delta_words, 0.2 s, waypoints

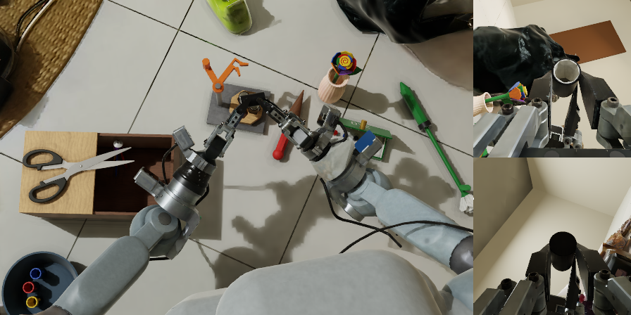R 46 1156 304, -75 -38 54, -9 87 49, 24. L 16 1155 299, 58 -19 80, 4 -97 -26, 23. Camera 1435, 0 99 17, 100 0 0

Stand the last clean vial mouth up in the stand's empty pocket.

R right 0 tipaway 0 open 23 L down 1 near 1 tipaway 0 close 23
